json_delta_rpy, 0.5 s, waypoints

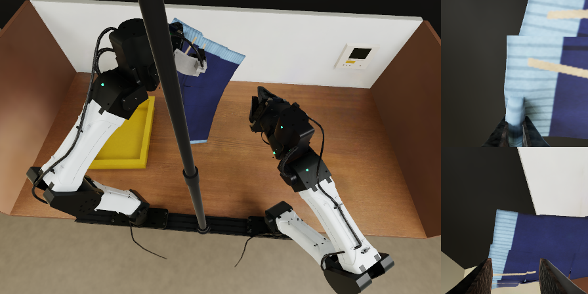R 258 -128 439, 95 32 -4, -15 31 -94, 35. L 337 89 566, 98 -20 -3, 4 35 -94, 12. Camera -192 -47 912, 51 2 -86, 7 -100 2

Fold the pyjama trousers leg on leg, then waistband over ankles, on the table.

{"right": {"position": {"x": 86.3, "y": 56.2, "z": 30.0}, "rotation": {"roll": 5.0, "pitch": 0.0, "yaw": -2.7}}, "left": {"position": {"x": -0.6, "y": 0.5, "z": 0.0}, "rotation": {"roll": -0.1, "pitch": 0.2, "yaw": 0.5}, "grip": 0.00}}
